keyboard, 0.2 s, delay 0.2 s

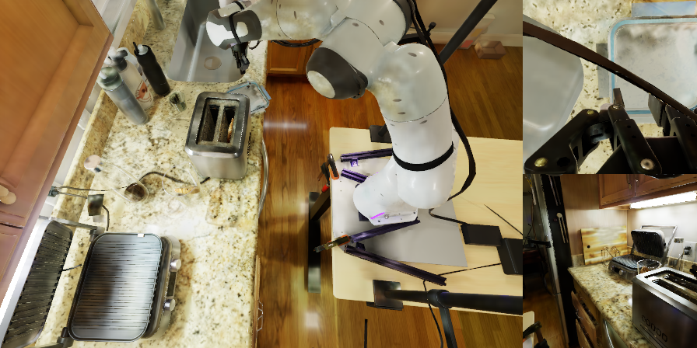R -81 731 791, 1 100 5, 42 4 -91, 30. Camera 859, 0 91 40, 100 0 0

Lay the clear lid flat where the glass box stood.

> a5 f2 w6
